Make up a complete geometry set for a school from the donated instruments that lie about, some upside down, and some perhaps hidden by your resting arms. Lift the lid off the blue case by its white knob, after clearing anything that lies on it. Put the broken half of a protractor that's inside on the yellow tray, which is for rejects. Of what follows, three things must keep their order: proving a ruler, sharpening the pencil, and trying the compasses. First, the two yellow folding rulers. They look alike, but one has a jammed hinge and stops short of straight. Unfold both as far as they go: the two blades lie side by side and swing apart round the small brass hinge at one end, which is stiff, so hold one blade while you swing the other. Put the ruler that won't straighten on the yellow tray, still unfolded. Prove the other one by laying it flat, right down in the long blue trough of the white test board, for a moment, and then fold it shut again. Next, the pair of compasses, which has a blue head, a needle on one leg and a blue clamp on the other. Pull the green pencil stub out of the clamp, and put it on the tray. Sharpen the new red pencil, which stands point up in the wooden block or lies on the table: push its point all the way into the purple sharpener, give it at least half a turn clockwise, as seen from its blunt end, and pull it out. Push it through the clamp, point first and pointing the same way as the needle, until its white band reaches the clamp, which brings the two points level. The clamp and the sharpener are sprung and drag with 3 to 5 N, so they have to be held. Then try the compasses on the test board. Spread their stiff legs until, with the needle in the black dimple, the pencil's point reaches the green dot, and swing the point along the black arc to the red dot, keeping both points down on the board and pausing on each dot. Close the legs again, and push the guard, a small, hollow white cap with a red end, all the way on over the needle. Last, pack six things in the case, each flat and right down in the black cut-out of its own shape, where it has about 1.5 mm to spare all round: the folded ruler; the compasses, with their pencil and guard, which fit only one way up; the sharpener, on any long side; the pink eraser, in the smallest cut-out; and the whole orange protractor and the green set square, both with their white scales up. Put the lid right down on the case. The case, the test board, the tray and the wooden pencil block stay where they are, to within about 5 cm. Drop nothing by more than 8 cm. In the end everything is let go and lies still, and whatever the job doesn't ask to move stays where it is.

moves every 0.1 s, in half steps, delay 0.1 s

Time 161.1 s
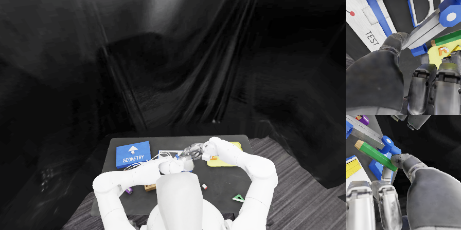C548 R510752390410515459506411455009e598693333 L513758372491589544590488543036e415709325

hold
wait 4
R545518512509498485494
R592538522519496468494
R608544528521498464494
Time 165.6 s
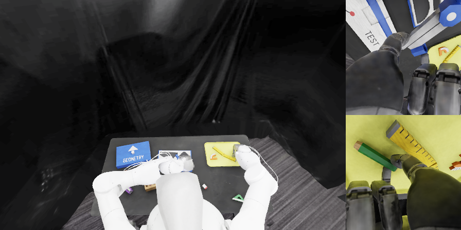C548 R612804416496600502452500412009e599706330 L513758372491589544590488543036e415709325

R498500500500500500507
hold
hold
hold
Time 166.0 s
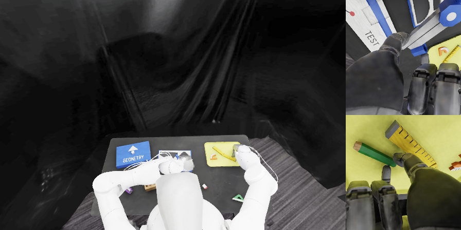C548 R612804416496600502452500412016e600706330 L513758372491589544590488543036e414709324

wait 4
R500486500 L453524508495478493490
R500470500 L406548516487454487490
R502476500 L390558516483448484490e438508448
R502490500 L390558516483448484490e444496451
R500494498 L390554520485448485490
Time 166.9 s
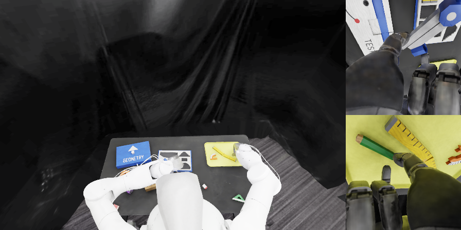C548 R612800416496600503452501412016e601702329 L494767376488594532570485570036e405712316

R500492498 L392556516485448485490
R502490500 L392556516485448485490
R502492500 L392556516483448484490
R500490500 L392556516483448486490
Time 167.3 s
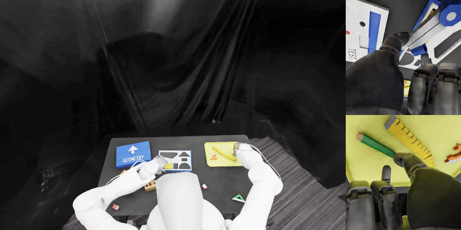C548 R612798416496600503452501412016e602701329 L471779380490598516535488593036e396715305

R500488500 L394556517485448487490
R502490500 L404554513487452485490
R502492498 L413552512487458487490
R500494498 L451554506493476493490
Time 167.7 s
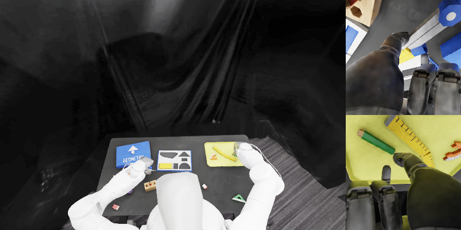C548 R612796416496600503452501412016e603699329 L449791384497600503497497600036e393718298

L486558501498492498490
L500534498
L502508498
hold
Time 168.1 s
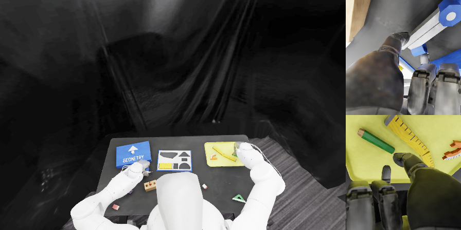C548 R612796416496600503452501412016e603698329 L444800384499600500490500599036e394720298

hold
L502504500
L502506500
L502508500
L502508500
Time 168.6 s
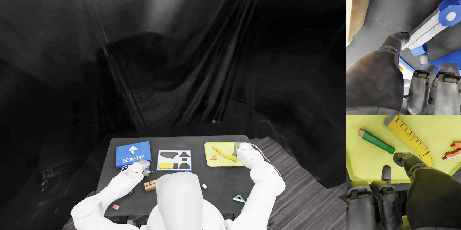C548 R612796416496600503452501412016e603698329 L444800384499600501490499599036e395721298

L502508500
L502508500
L502504498500502498490
L502504498
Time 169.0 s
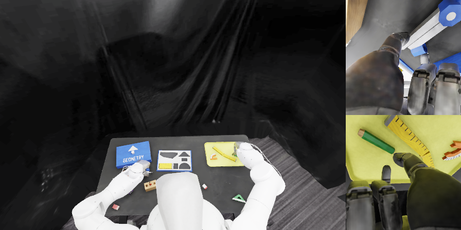C548 R612796416496600503452501412016e603698329 L445802384499600501490499599036e395721299

L502508500
L502506500
hold
hold
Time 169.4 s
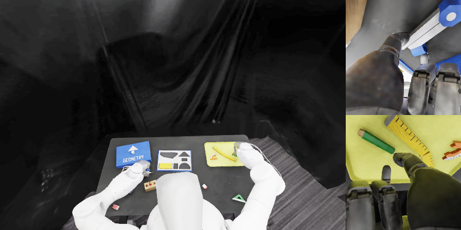C548 R612796416496600503452501412016e603698329 L445803384500600501490499600036e395722299

hold
hold
L502500498500500500515
L500500500500500500515
L500500500500500500512
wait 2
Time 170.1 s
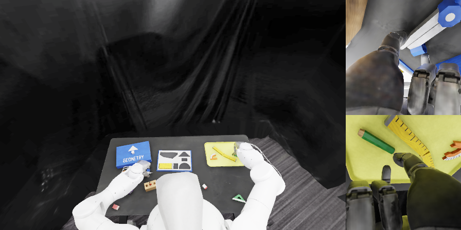C548 R612796416496600503452501412016e603698329 L445803384500600501491499600045e395722299

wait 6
L500486500
L500470500
L501442494
L501420488500504500500
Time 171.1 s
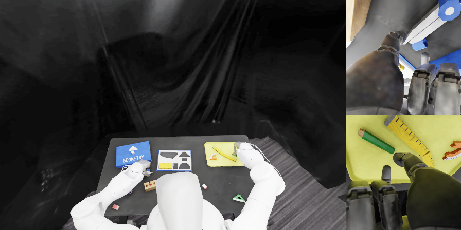C548 R612796416496600503452501412016e603698329 L445800384500600501491499600045e394721298

L504408478500510500500
L509402465500512500500
L512406455500516500500
L514410451500518500500
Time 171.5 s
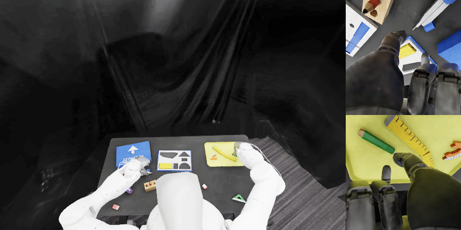C548 R612796416496600503452501412016e603698329 L448778378500600501499499600045e388712292

L520458436500522500500
L525504422500528500500
L524550430498526500500
L519582443498520500500
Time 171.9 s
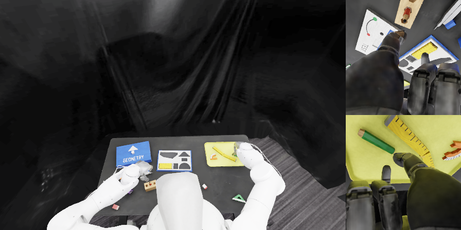C548 R612796416496600503452501412016e603698329 L452772363500600501517499599045e384706284

L511552467498510500500
L503512490
hold
hold
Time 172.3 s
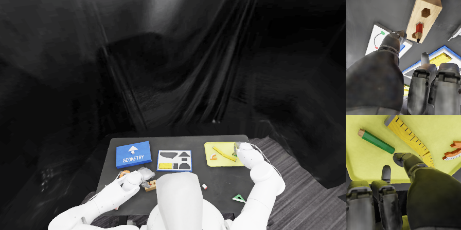C548 R612796416496600503452501412016e603698329 L454781358500600500524500597045e384708283

hold
L500516500500500500482
L502534500500500500482
L502536498500502500494
L500532498
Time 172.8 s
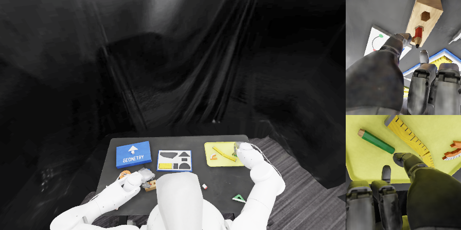C548 R612796416496600503452501412016e603698329 L455785358500600500524500597029e385709284

L500524498
L502516498
L500510500
L500508500
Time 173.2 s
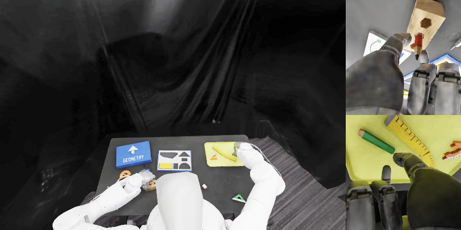C548 R612796416496600503452500412016e603698329 L455790357500600500524500597029e385711285

L500504500
hold
hold
hold
L500500500500500500471
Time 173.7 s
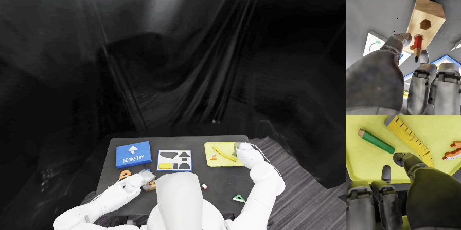C548 R612796416496600503452501412016e603698329 L455790357500600500524500597029e385711285

L500500500500500500471
L500500500500500500494
L500500500500500500494
L500500500500500500494
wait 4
R457486482494496522511 L500476500
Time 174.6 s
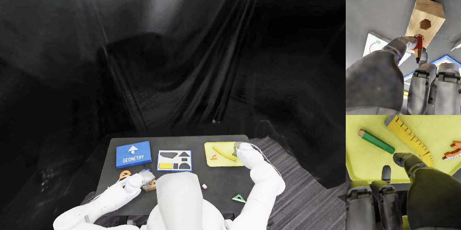C548 R612796416496600503452500412016e604698328 L455790357500600500524500597009e385711285

R413474464488492543511 L500452500
R403468461486490549505 L500442500
R403470459486490549500 L500440500
R403470461488492547500 L525452508504498482494
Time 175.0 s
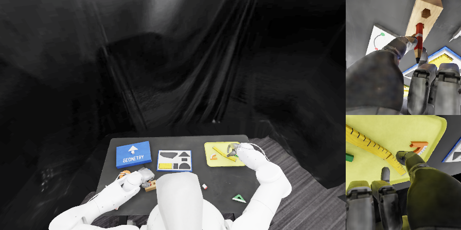C548 R594791409467594492461479410026e608695325 L455780357500600500524500597009e384708283

R403470461488492547500 L551464515507498465494
R403468459486490549500 L569476518510498453494
R403470459486490549500 L578482521511498447494
R403472459486490549500 L582484521511498445494
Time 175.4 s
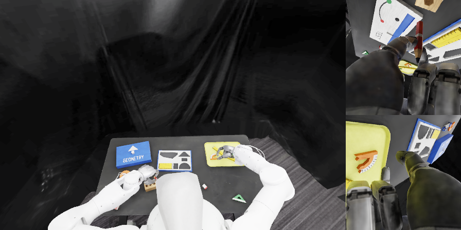C548 R572784400436574480479458412026e610695323 L467773361529595507521487597009e384709283

R401472459486490549500 L584486522511498445494
R401472459486490547500 L584486522511498445494
R401472459486490547500 L584484522511498443494
R401472459488490549500 L585486520511498443494
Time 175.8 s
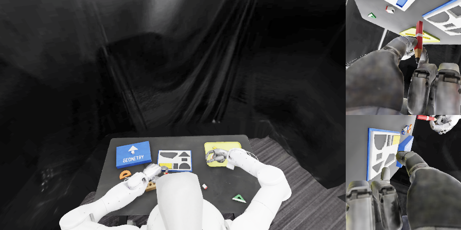C548 R551778391416543468504445417026e609700324 L485769366566574516510471595009e389719288

R399472457488490549500 L585486520511498443494
R399472457486490549500e480554502 L587484520511498445494
R399470459486490549500e476564500 L586484522511498445494
R446486477492494527500 L549492510507500468494
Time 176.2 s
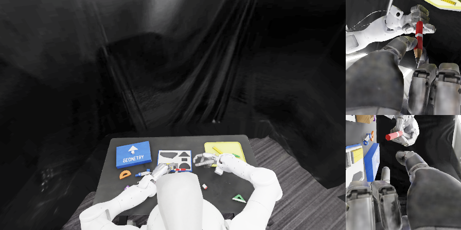C548 R529771382409506458531443424026e605708325 L502766372590538522493462592009e400733295

R488498495497498506500 L514498499501500492494
hold
hold
hold
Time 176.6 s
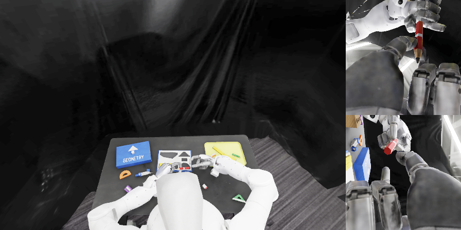C548 R525770380410499457537444426026e603712325 L506765372593529523490461591009e406738296

R485500489500506502500
R472502477498512504500
R472502479498508502500
R473500486e509518485
R479498492e507520485
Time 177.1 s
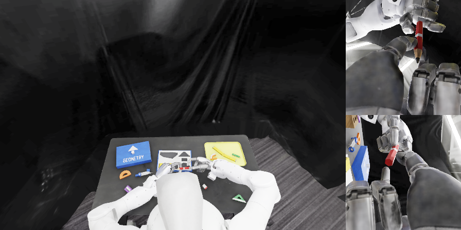C548 R519770376408497461534444424026e605713324 L506765372593529523490461591009e406738296

R487502493
R490500495
R494500497
hold
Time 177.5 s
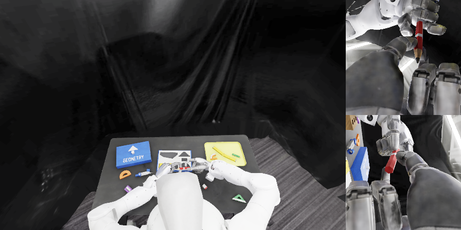C548 R516770375408497462533444424026e606715322 L507765372593529523489461591009e406738296

Re503510492
Re503510492
hold
hold
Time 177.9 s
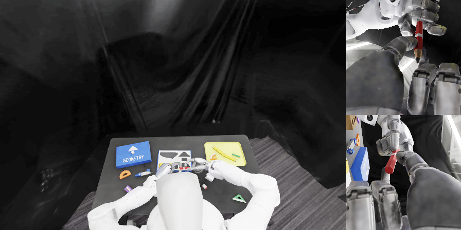C548 R516770375408497462533444424026e606716321 L507765372593529523489461591009e406738296

hold
hold
hold
R500502500500500500472
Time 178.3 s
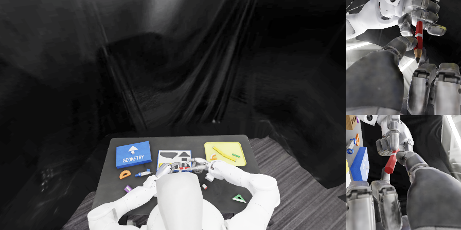C548 R516770375408497462533444424026e606716321 L507765372593529523489461591009e406738296

R500500500500500500472
R500500500500500500493
R500500500500500500493
R500500500500500500493
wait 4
L500500500500500500519
L500500500500500500519
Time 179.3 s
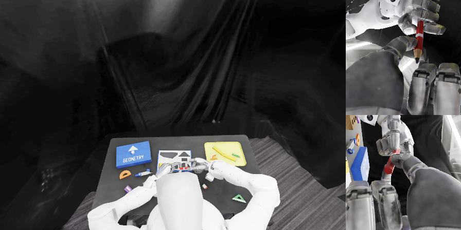C548 R516770375408497462533444424010e606716321 L507765372593529523489461591010e406738296

L500500500500500500512
hold
hold
hold
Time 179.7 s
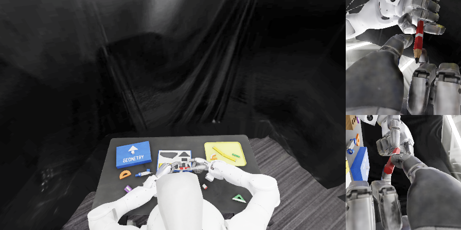C548 R516770375408497462533444424010e606716321 L507765372593529523489461591022e406738296

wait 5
L484496497500500500527
L469490491500500500527
L461488488500502500512
L459488490
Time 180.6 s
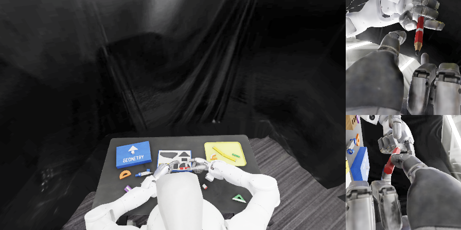C548 R516770375408497462533444424010e606716321 L503764371593529523489461591047e403737294

L429512484502506524500
L400534477502510548500
L388538478501510554500
L390538476503512555500
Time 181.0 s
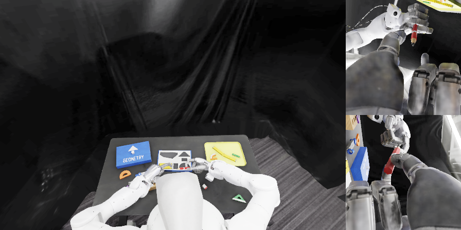C548 R516770375408497462533444424009e606716321 L485767367585549518504460591048e393725288

L392538478503512555500
L392538478501512552500
L392538476501512552500
L392536476503512555500
